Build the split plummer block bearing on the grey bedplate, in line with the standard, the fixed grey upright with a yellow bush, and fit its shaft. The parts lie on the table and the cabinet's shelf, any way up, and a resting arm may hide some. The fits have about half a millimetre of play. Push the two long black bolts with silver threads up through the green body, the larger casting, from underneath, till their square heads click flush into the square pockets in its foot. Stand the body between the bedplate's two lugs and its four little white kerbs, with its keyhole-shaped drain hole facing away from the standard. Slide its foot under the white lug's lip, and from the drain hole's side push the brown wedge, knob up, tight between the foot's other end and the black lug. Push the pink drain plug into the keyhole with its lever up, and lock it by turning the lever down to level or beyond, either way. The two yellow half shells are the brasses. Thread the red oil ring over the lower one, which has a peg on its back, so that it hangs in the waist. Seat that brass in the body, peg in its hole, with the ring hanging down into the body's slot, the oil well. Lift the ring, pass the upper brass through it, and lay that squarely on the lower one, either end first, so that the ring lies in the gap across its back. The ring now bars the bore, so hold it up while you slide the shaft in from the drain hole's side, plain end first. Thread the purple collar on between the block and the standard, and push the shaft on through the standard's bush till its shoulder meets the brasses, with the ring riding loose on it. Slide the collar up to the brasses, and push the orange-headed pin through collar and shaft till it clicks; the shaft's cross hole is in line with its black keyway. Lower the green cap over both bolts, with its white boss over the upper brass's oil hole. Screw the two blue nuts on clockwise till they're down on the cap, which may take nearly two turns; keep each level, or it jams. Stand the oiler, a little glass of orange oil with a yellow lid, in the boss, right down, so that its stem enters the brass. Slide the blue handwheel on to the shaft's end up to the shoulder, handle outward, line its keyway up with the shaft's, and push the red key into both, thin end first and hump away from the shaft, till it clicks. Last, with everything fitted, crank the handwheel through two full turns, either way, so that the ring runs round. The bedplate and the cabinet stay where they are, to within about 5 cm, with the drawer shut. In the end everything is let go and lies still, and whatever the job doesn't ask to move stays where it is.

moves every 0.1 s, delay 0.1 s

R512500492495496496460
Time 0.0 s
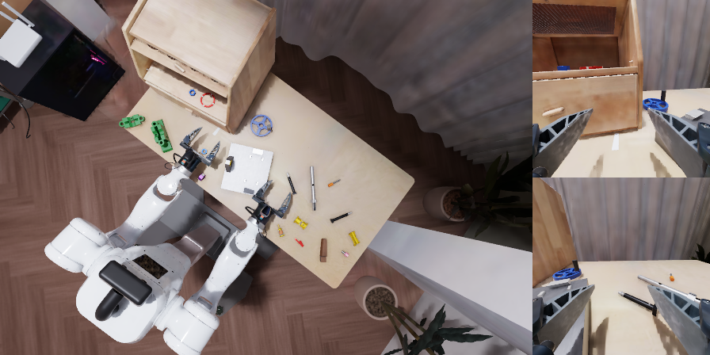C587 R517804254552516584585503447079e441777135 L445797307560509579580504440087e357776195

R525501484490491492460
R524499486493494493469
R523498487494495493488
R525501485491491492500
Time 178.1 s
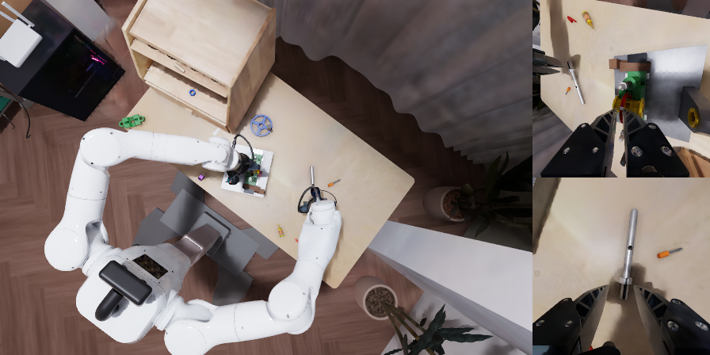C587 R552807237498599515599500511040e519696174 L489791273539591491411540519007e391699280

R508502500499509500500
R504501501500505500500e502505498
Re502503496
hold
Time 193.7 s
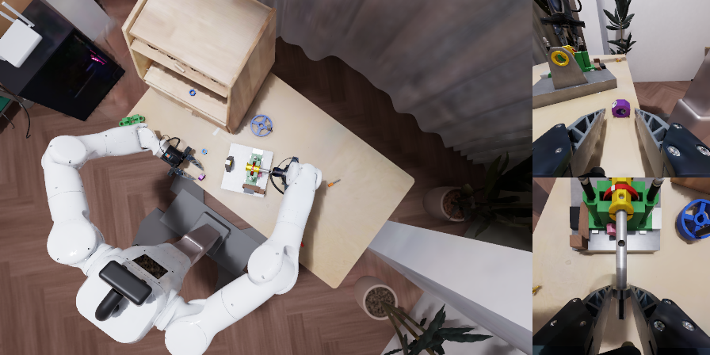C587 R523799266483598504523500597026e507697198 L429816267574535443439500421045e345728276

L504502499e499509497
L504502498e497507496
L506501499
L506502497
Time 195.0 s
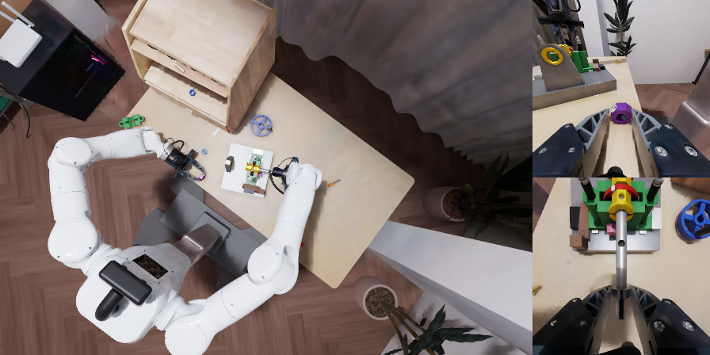C587 R523799266483598504523500597026e507697198 L432818265575534443439500421032e345730276

L500499500500500500469
L500500500500500500469
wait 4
L500488501
L500476501
L498476507507504502490
L496483511513507505490
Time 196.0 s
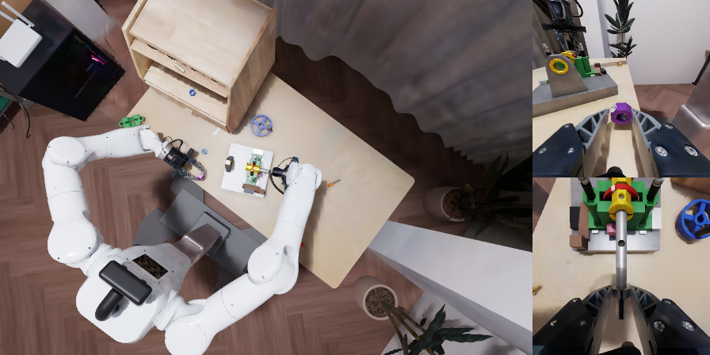C587 R523799266483598504523500597026e507697198 L431811267571541443436504423032e342725276

L497487516514507506490
L496490515514508506490
L496493515515509506490
L496495515515508506490
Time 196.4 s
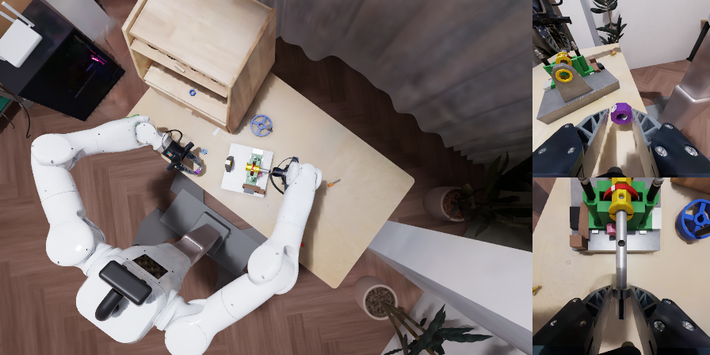C587 R523799266483598504523500597026e507697198 L429808273561557446428513432032e340718277

L496496515515508506490
L495497515515508507490
L495500515515508507490
L495501515515509506490
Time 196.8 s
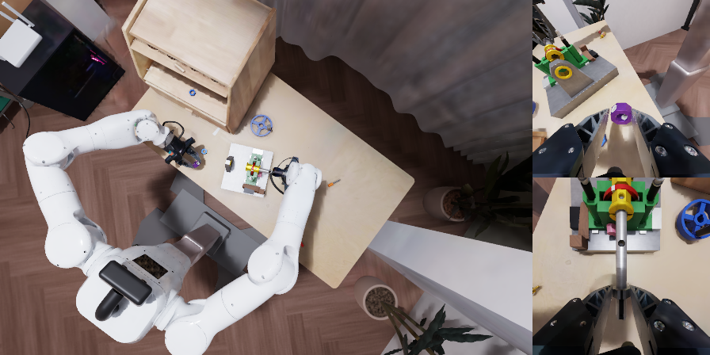C587 R523799266483598504523500597026e507697198 L427808282547577456418520447032e340713277

L495503514515509506490
L497504514515508506490
L496505514514508507490
L496504514514509507490
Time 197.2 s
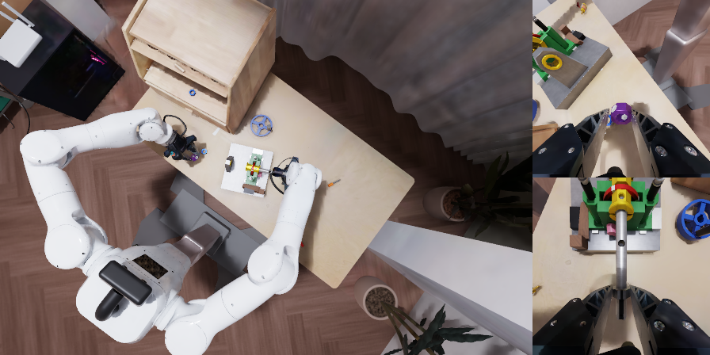C587 R523799266483598504523500597026e507697198 L425809288536588468411522460032e342711278

L496505514515509507490
L496505514515508507490
L496506513514509507490
L495506514515509507490
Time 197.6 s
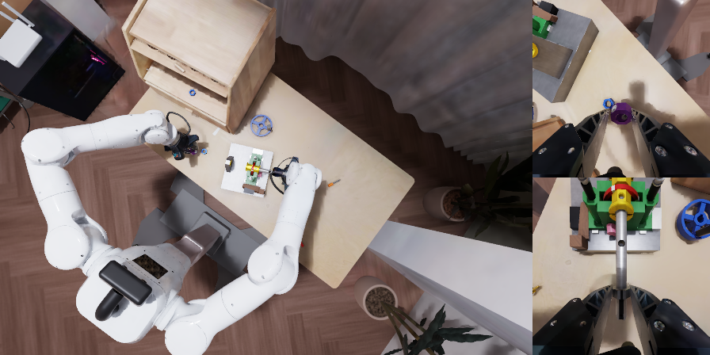C587 R523799266483598504523500597026e507697198 L423812296522597488404519478032e345709280

L495506514515508507490
L495506513514509507490
L495506514514509507490
L495506514515508507490
